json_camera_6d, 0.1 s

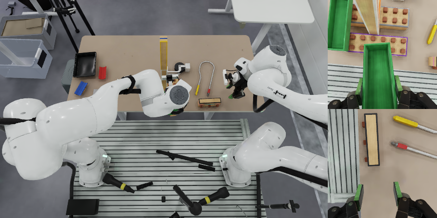R 363 -93 1053, -25 41 88, -6 -91 41, 54. L 33 -37 1001, -5 3 100, 99 -15 5, 53. Camera 1043, -1 -41 -91
{"right": {"position": [0.363, -0.093, 1.053], "rotation": [-0.967, -0.054, -0.251, -0.055, -0.911, 0.408], "gripper": 0.054}, "left": {"position": [0.033, -0.037, 1.001], "rotation": [-0.156, -0.988, 0.020, 0.986, -0.155, 0.055], "gripper": 0.053}}

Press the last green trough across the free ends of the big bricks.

{"right": {"position": [0.363, -0.093, 1.053], "rotation": [-0.967, -0.053, -0.250, -0.056, -0.911, 0.408], "gripper": 0.054}, "left": {"position": [0.052, -0.051, 1.012], "rotation": [-0.118, -0.993, -0.024, 0.992, -0.119, 0.033], "gripper": 0.013}}
